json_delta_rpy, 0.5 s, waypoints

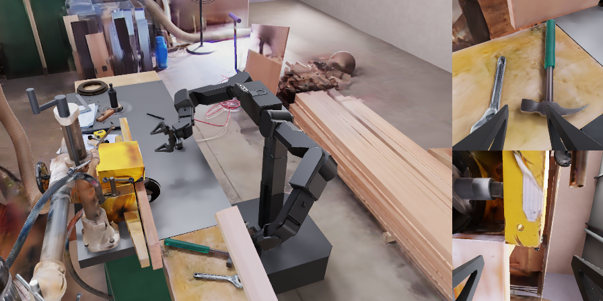R 618 -66 203, 97 20 -11, 11 3 99, 100. L 449 605 97, 73 -36 -58, -45 -90 -1, 44. Base. Camera 830 1560 1249, -28 -78 -56, -94 33 0

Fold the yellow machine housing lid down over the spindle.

{"done": true}
